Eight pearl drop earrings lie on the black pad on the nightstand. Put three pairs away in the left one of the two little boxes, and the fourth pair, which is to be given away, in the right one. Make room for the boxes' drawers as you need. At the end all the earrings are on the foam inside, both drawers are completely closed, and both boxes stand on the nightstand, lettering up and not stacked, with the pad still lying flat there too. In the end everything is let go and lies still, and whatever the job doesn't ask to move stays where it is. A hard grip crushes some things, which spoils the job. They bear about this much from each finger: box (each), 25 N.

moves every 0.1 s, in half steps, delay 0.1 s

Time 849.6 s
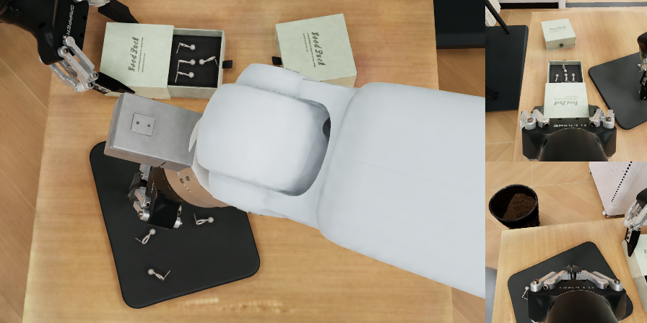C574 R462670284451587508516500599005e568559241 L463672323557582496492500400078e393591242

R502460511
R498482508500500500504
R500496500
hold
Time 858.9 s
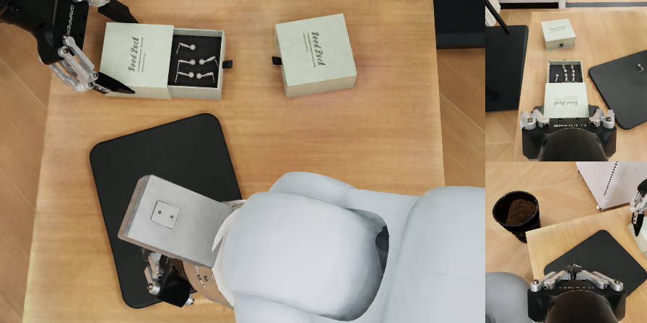C574 R468662269452587515532501595005e577549233 L463672323557582496492500400078e393591242

R513498564502490499500e483492503
R517500581502494499500e480494505
R521502581502494499500
R517500581502492499500
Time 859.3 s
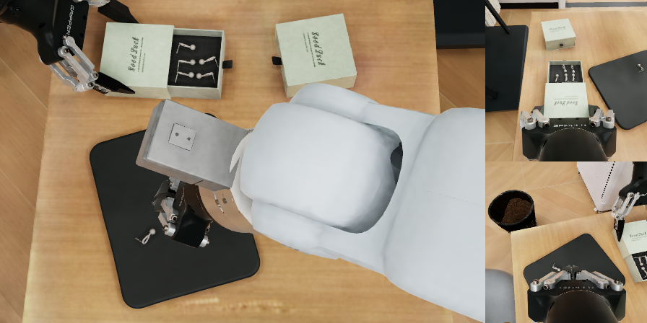C574 R471661281452587513526501597005e575549234 L463672323557582496492500400078e393591242

R517504578500492500500
R515502578501492502500
R518504580502492499500
R516504577502492499500
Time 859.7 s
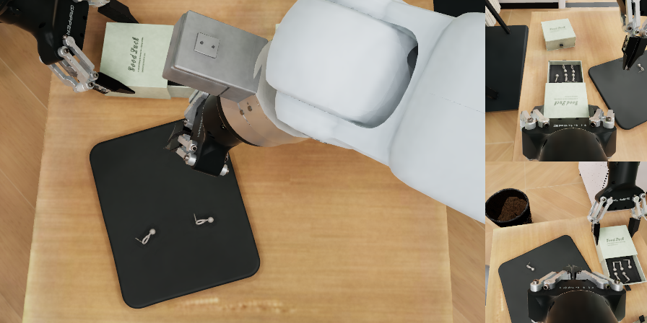C574 R474661295451586509519501598005e572553237 L463672323557582496492500400078e393591242

R516504579502492499500
R516506579502492499500e483548529
R516504579502494499500e485556530
R510504574499494503500
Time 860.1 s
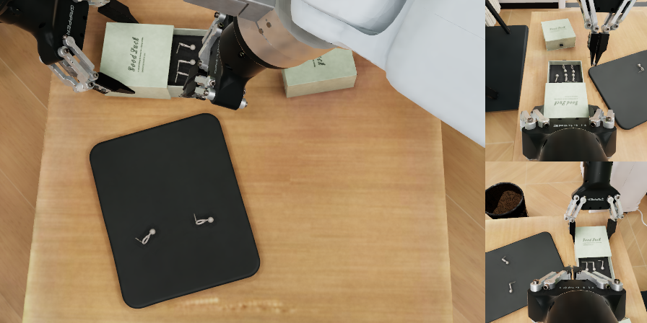C574 R478661312451587505511500599005e566560242 L463672323557582496492500400078e393591242

R509504572501492502500
R511508561502494499500
R511512549502496499500e484550519
R507516531e495548515
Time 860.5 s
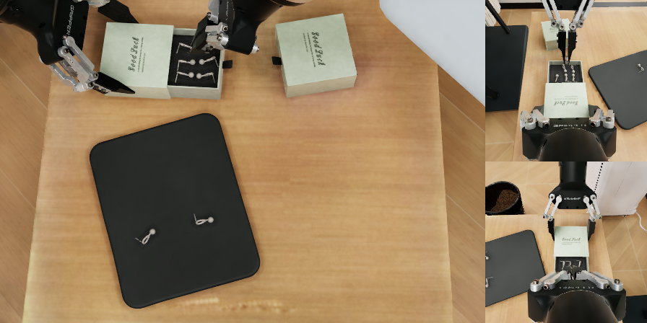C574 R480662322451587503506500600005e562567246 L463672323557582496492500400078e393591242

R497516518
R501520509
R500524504
R497524499
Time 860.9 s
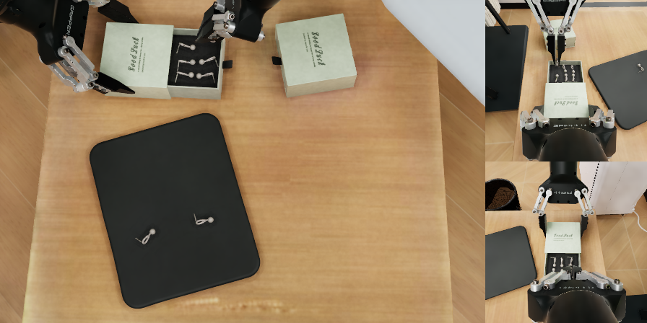C574 R480665326450587503506500600005e561573248 L463672323557582496492500400078e393591242

R498522501e506530506
R500520500e508532505
R495514499
R500508500498500501514
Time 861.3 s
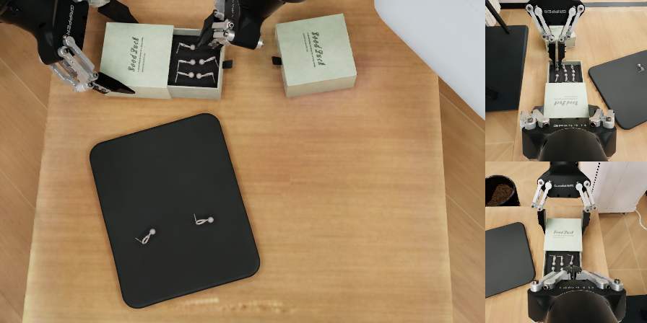C574 R480668325450587503506500600005e562577248 L463672323557582496492500400078e393591242

R501506502500500500510
R499504503500500500507
Re505516501
R497484499e509510499
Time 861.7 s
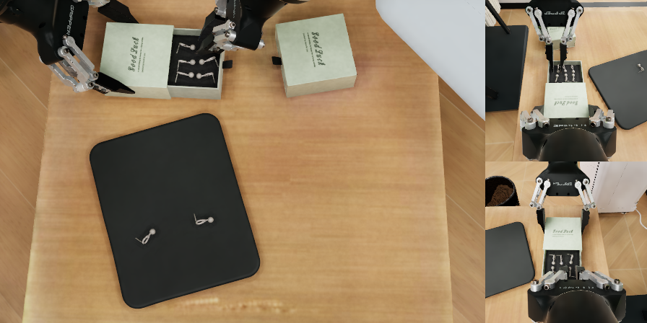C574 R480669326450587503506500600014e563578248 L463672323557582496492500400078e393591242

R497464499
R522468494501500506506
R539480488502500508506
R546492486501502506505
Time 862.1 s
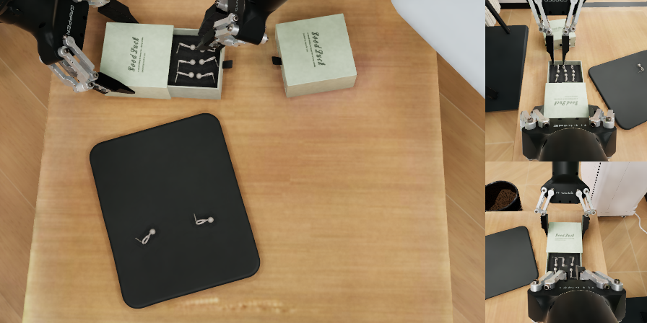C574 R482664325448585503506500600017e567578247 L463672323557582496492500400078e393591242

R531496486501500506500e552512485
R525500487501500506500e544516487
R519506489
R515508491499500503500
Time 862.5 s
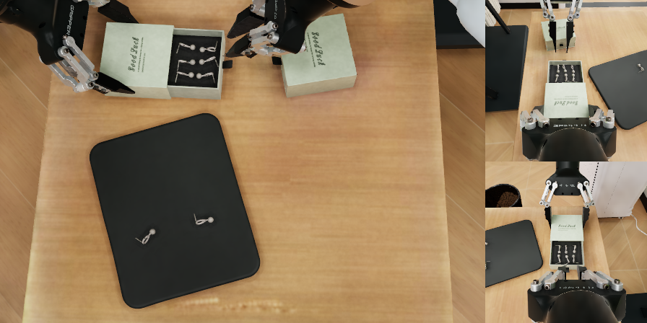C574 R489663322444583504507500600020e577578244 L463672323557582496492500400078e393591242

R512504493
R516504495499500503500
R513504494
R516506495501500502500
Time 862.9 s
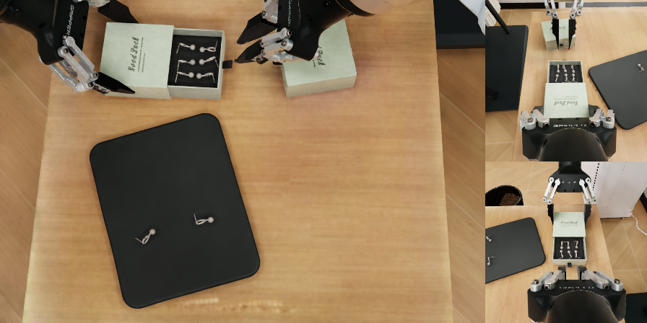C574 R492664321442581504507500600020e581579243 L463672323557582496492500400078e393591242

R509506495e517512494
R505504497
hold
hold
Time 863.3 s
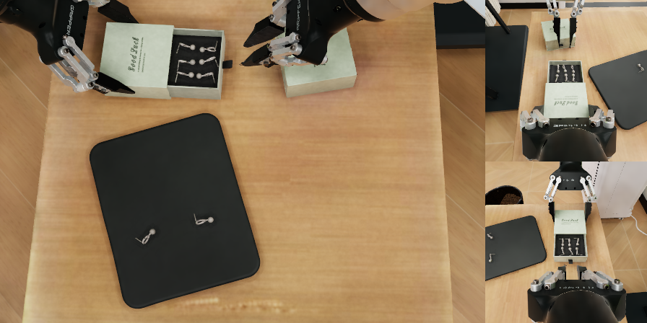C574 R493664320441581504507500600020e583580242 L463672323557582496492500400078e393591242

R503504501
R503504501
hold
hold
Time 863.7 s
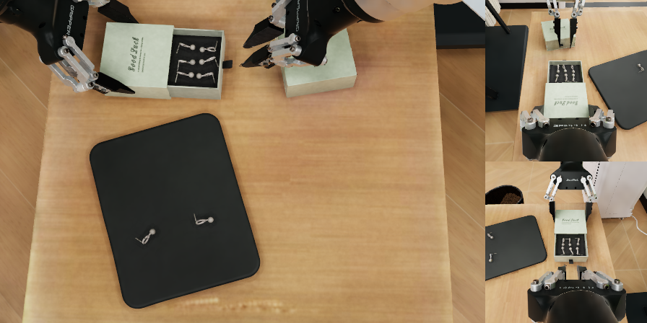C574 R493664320442581504507500600020e583581242 L463672323557582496492500400078e393591242

hold
R489518502
R476536503
R459542502
R452538501
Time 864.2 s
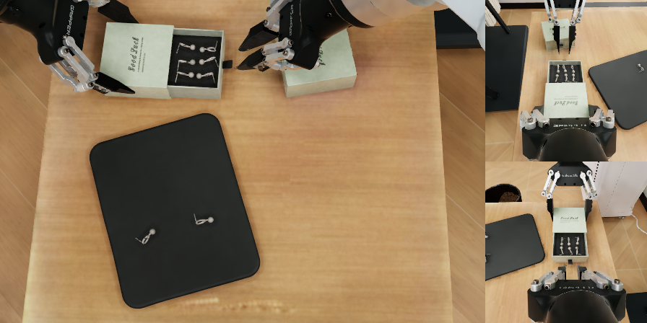C574 R491669321442581504508500600020e581583243 L463672323557582496492500400078e393591242

R445520503
R444506501e471522513
R459498502e482518509
R463498501
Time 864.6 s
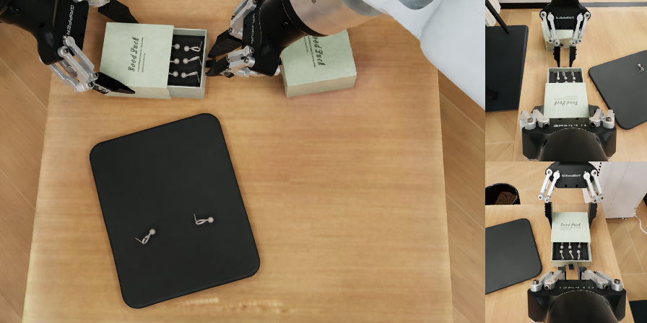C574 R481672321442582504507500600020e575587246 L463672323557582496492500400078e393591242

R466498502
R466498502
R472498501
R484500500
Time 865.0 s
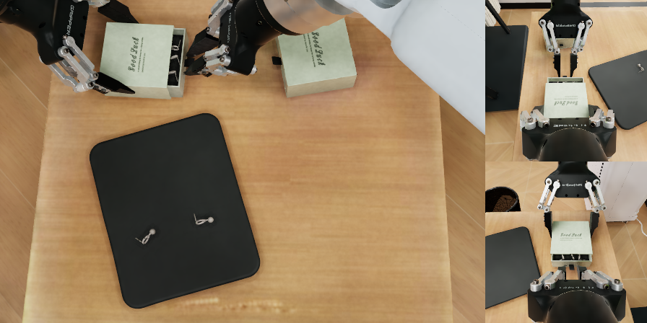C574 R476672322442581504507500600020e572588248 L463672323557582496492500400078e393591242

R484500500
R482500501
R479498501
R486498499
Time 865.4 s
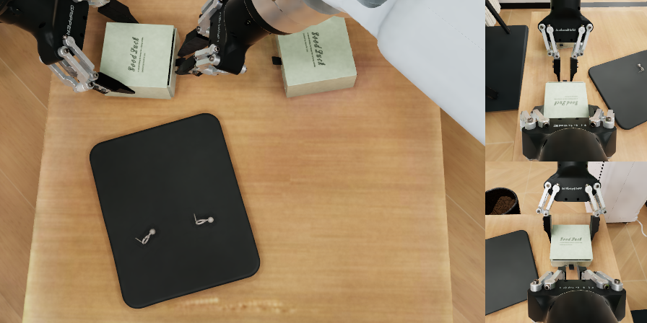C574 R473672322442581504507500600020e570588248 L463672323557582496492500400078e393591242

R497500499
R506500499
R506500499
hold
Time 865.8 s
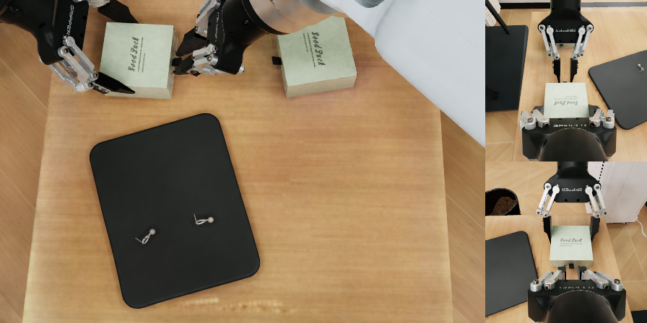C574 R474672322442581504507500600020e570588248 L463672323557582496492500400078e393591242

hold
hold
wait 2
R518476499500500500540 L500500500500500500524
R536452497500498500540 L500500500500500500524
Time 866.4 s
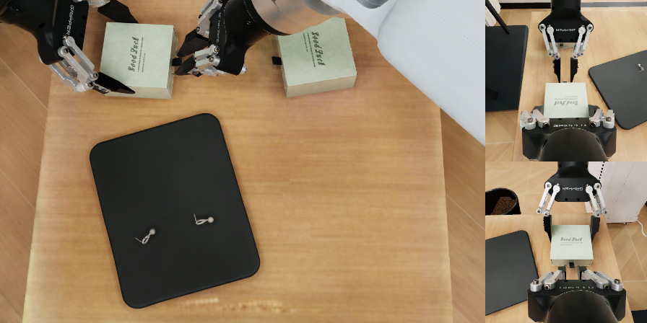C574 R474672321442581504507500600026e571588248 L463672323557582496492500400080e393591242

R530458503501500502540 L500500500500500500518
R538470505501496502540 L500500500500500500505
R554474500500490500540
R573470512501492497526
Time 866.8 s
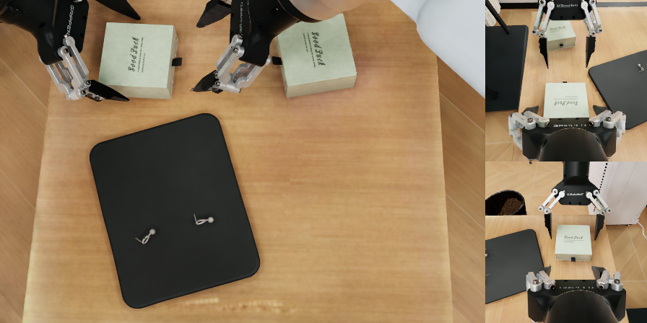C574 R483664320441581500502501600091e576584246 L463672323557582496492500400101e393591242

R549478512502496499511
R549490512502496499500e519508493 L491484501500500500494e499482498
R564496505501492497500e521512492 L479470501500500500494e494474494
R576496513500494500500 L473462505500498500488
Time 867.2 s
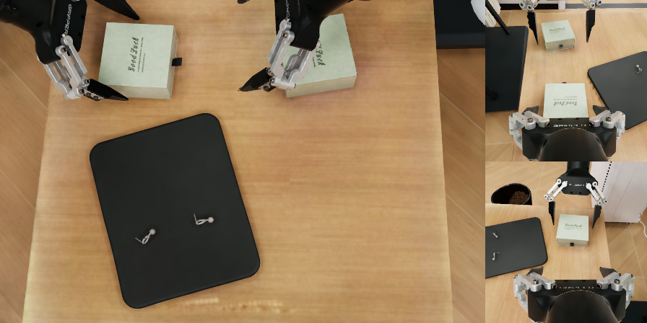C574 R495661321442582498496500600101e579583244 L462669323557582495492500400097e392589242

R551498511 L479474504500498500488
R553502510500496500500 L508476502500494500488
R564504505500490500500 L536472497500490500488
R581506514499492498500 L550466493502490499488
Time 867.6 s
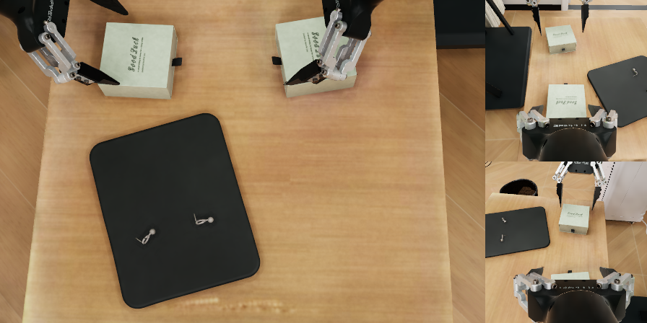C574 R504661322442581495491500600101e582584243 L462665324557582497495500400083e392586241

R557504512 L534476494501494497488
R542504512502498499500 L542488493499494498488
R541504506502494499500 L559500497500490500488
R551504507499496498500 L578498490502492499488
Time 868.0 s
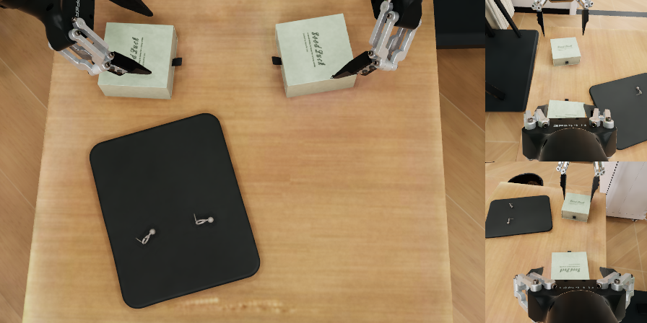C574 R516661324443582492485500599101e582585243 L472661323558582502504500400065e391584240

R535504507 L552498489499496498488
R513504506 L548500490499496498488
L552502497500492500488
L561502489499494498488
